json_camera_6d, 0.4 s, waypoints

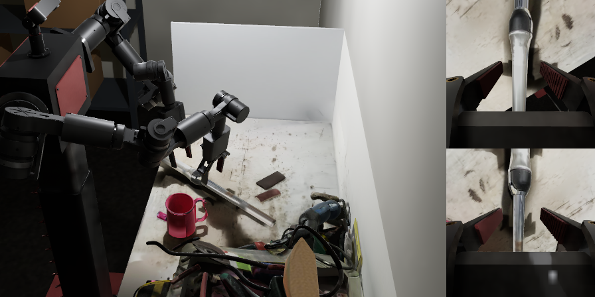R -39 96 1953, -9 69 72, 65 -51 57, 71. L -152 44 2033, 15 87 47, -66 44 -61, 71. Camera 1269, 0 -82 -57
{"right": {"position": [-0.039, 0.096, 1.953], "rotation": [-0.758, -0.518, 0.397, 0.646, -0.510, 0.567], "gripper": 0.071}, "left": {"position": [-0.152, 0.044, 2.033], "rotation": [0.737, 0.221, -0.639, -0.660, 0.443, -0.607], "gripper": 0.071}}

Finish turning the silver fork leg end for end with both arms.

{"right": {"position": [-0.040, 0.128, 1.982], "rotation": [-0.746, -0.533, 0.399, 0.660, -0.507, 0.555], "gripper": 0.072}, "left": {"position": [-0.152, 0.073, 2.057], "rotation": [0.729, 0.301, -0.614, -0.681, 0.399, -0.614], "gripper": 0.072}}
